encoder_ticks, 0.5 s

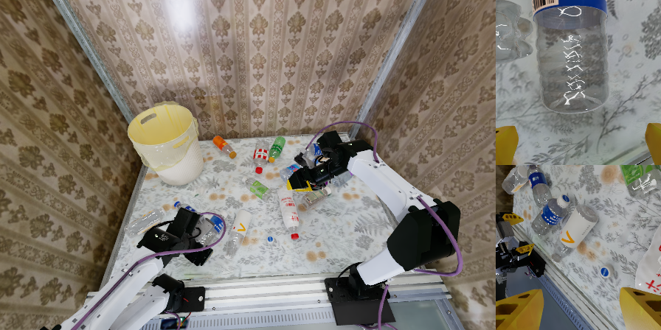R joints 13 92 82 -68 -46 0, 285 -121 222, -2 73 -69, 29 -65 -70, 53. L joints -27 49 32 -55 -3 13, 158 234 87, 29 -10 -95, -62 -78 -11, 86. Camera -78 39 823, 62 -1 -78, -5 -100 -3
2190,3094,2979,1270,1529,2047,53,1744,2608,2417,1423,2016,2197,86

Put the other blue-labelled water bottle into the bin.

2190,3094,2979,1270,1529,2046,54,1761,2733,2304,1691,2021,2199,86
